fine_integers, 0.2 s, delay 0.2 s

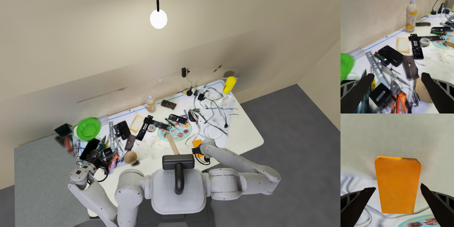R 286 -196 33, 28 4 -96, -18 98 -1, 82. L 256 408 176, 76 -30 -58, -38 -93 -2, 82. Camera -109 42 1313, 48 -3 -88, -4 -100 1
28572,-19559,3309,-2675,28474,235,8165,25602,40847,17613,26116,-5291,13439,8220

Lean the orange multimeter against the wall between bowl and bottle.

28680,-19410,2582,-2701,28480,245,8216,25602,40847,17614,26116,-5291,13439,8220
